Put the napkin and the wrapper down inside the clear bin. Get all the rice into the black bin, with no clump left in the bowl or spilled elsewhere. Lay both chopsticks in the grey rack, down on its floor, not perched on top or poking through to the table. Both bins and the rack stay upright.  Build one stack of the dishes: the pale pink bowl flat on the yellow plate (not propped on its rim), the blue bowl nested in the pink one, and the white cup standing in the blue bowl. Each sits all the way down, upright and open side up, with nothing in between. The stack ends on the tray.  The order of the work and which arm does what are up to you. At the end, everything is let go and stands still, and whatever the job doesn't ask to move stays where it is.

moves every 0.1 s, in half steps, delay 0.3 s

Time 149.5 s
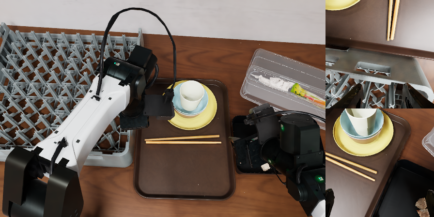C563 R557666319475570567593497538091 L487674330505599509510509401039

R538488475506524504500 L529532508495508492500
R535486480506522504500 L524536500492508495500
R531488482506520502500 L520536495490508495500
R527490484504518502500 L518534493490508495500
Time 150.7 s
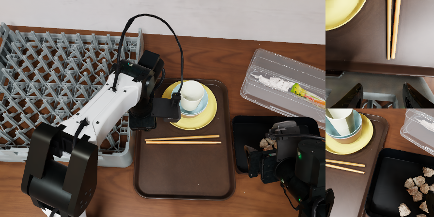C563 R566664310487564576599500517091 L492685333509600502504501400039

R514494497502510500500 L509518491494506498500
R514494497502508498500 L507518489494506498500
R512494497502508498500 L509516489494506498500
R512494497502508498500 L509518489494506498500
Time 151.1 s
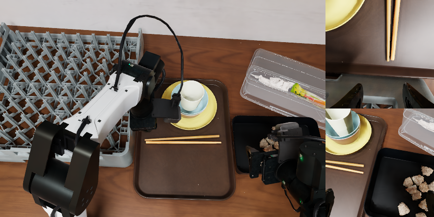C563 R567664309488564576599501515091 L493686333509600501504500400039

R512494497502508498500 L509516491494506498500
R512494497502508500500 L509516491494506498500
R512494497502508500500 L509516491494506498500
R512494495502508500500 L509516491494506498500
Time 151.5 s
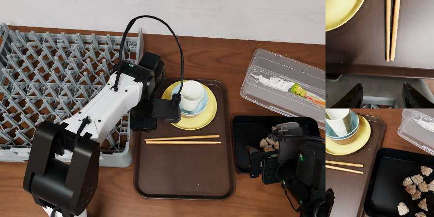C563 R567664309488564576599501515091 L493686333509600501504500400039

R512494495502508500500 L507516491494506498500
R512494495502508500500 L507514491494506498500
R510492495502506500500 L506510494496504500500
R510492497502506498500 L506508494
R510492497502506500500 L506506494
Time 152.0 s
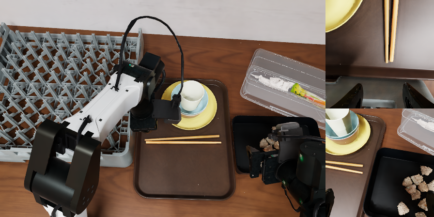C563 R567664309488564576599501515091 L493687332510600499503499400039

R510492497502506500500 L504506494
R510492497502506500500 L506506494
R510492497502506500500 L504506494
R510492497502506500500 L504506494
R508490497504506500500 L504506494
R508490499504506500500 L504506494
R506494500 L504506494
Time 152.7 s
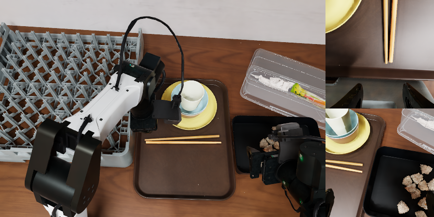C563 R567664309488565576599501514091 L493687332510599499502499400039

R504496500 L504506496
R504496500 L504506496
R502496500 L502504496
R502496500
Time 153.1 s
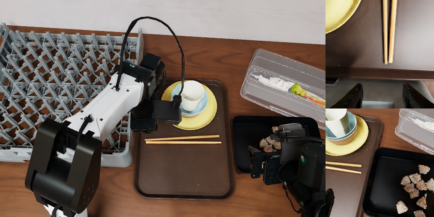C563 R568663309490564576599501513091 L493688332510599499502499400039

R502496500
R502496500
R502496500
R502496500 L510510497
L516520495498500504500
L532542492499498510500
L539558489499494516500
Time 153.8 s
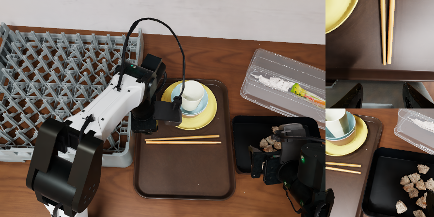C563 R568663309490564577599501512091 L494688331510600498501498400039

L532552492501492518500
L514550497501488516500
L500544506505488512500
L495540508505488512500
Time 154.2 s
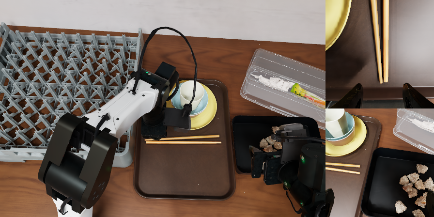C563 R569663309491563577599500511091 L500695329506600496497496400039

L492536505503492510500
L492530507503492508500
L492526507504494506500
L490524507504494506500
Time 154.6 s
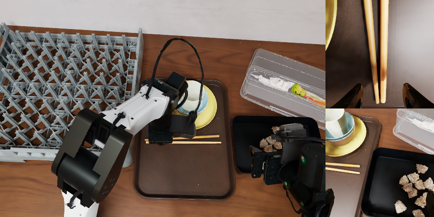C563 R569663309491563577599500511091 L503703328502600496500496400039

L490518505502494506500
L492518505502494506500
L492518507502494506500
L492520507502494506500
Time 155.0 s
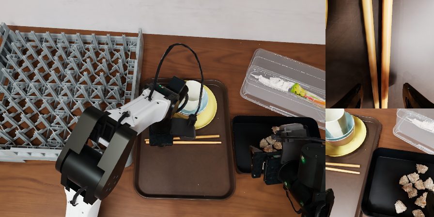C563 R569663309491563577599500511091 L503707328502600496500496400039

L492514505502494506500
L492508505504496506500
L492506505504496504500
L492506505502496504500
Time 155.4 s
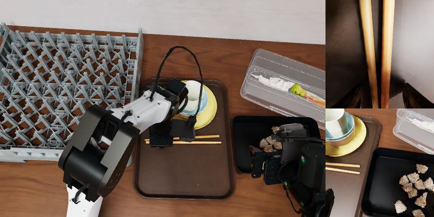C563 R569663309491563577599500511091 L503709328501600496501496400039

L492506505502494504500
L492506505502494504500
L492506505502494504500
L492506505502496504500
L492506505502496504500
L492504505502496504492
L494502502502494504492
L494502502502494504465
L494502506504494504469
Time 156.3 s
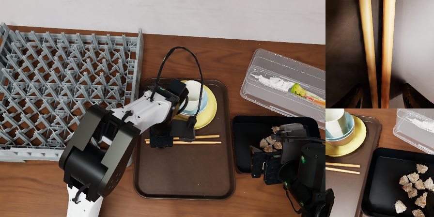C563 R569663309491563577599500511091 L503710328501600496501496400037

L493502513506494504490
L491502513506494504490
L491502513506496506490
L491502513506496506490
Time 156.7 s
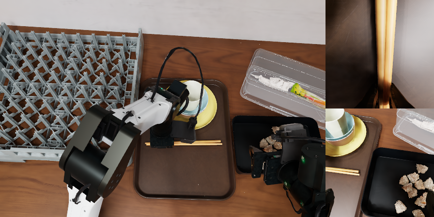C563 R569663309491563577599500511091 L503709327501600495501495400011

L491502513506496504490
L493502513506496504490
L493502513506496504490
L491502513506496504490
L491502513506496506490
L491502513506496506490
L491502513506496504490
L493486513506496504490
L493470513506496504490
L493426517506496504490
L494384522508496503490
L505346538516496499490
L509324545522496495490
L489330549524496492490
L465346548522498495490
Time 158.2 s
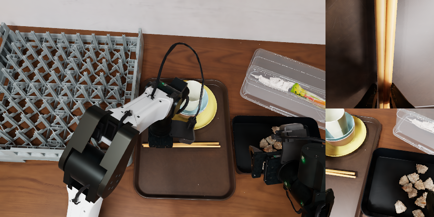C563 R569663309491563577599500511091 L501703325497599488502488401011

L435394551520498497490
L418432556520500497490
L407458550516502501490
L430464535514504501490
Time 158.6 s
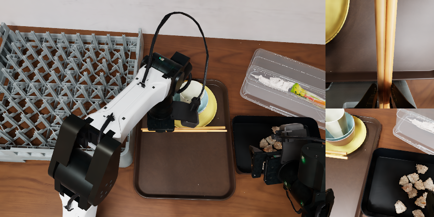C563 R569663309491563577599500511091 L502682327498600491501491400011

L430466531512504503490
L422468531512504501490
L406468536514504503490
L424468529514504503490
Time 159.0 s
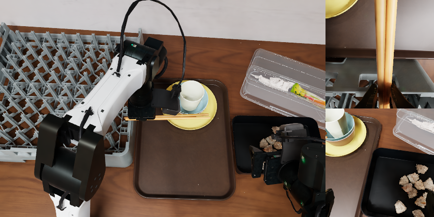C563 R569663309491563577599500511091 L489678335500600494502494400011

L428470527514506503490
L422472529512506503490
L406472534512504503490
L424472529512502503490
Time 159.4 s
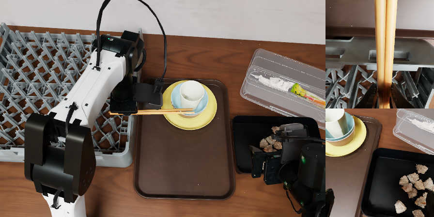C563 R569663309491563577599500511091 L478678339500600495502495400011

L428472533514504503490
L425474539514504503490
L409474546514504503490
L426476539512502505490
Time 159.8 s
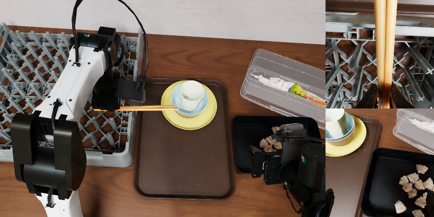C563 R569663309491563577599500511091 L467678342500600496501496400011

L428484537510504505490
L425488539508504505490
L407488546508504505490
L424486535508502505490
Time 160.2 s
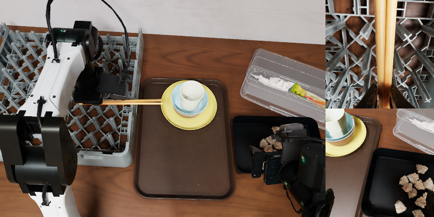C563 R569663309491563577599500511091 L456676346501600499500499400011

L426488531506504506490
L422486533506504506490
L406486538506504506490
L422488525504502504490
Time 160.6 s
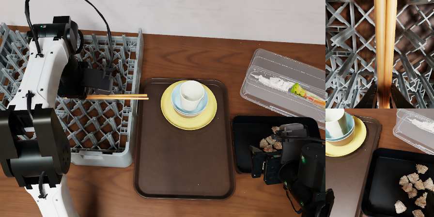C563 R569663309491563577599500511091 L446677351500600501499501400011

L424490525504502504490
L422490527504504506490
L410492534506502506490
L418516526501502510490
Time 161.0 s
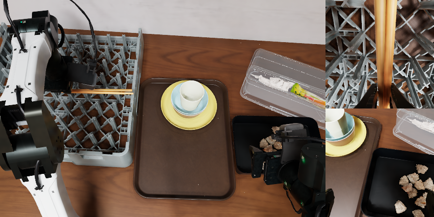C563 R569663309491563577599500511091 L435677356500600503498503400011

L433538519499502516490
L457552509496502522490
L470554502494500522490
L477542490491498519490
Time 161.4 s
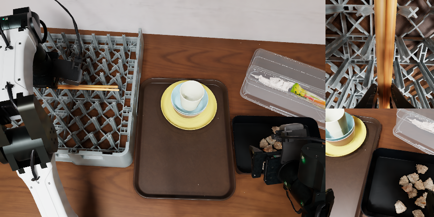C563 R569663309491563577599500511091 L424679361498600504496504400011

L483536493491496517490
L486530495493496517490
L486530499495496516490
L486530495495496514490
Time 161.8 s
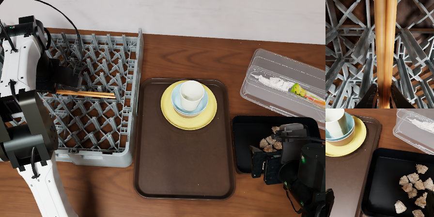C563 R569663309491563577599500511091 L420687361491600502495502400011

L486524495495494514490
L486520495497494512490
L488520499497494512490
L488520497497494512490
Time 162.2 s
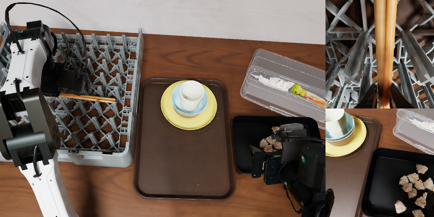C563 R569663309491563577599500511091 L420691361487599501493500400011

L488518497497494512490
L488512497497494510490
L488508499499494508490
L488504499499494508490
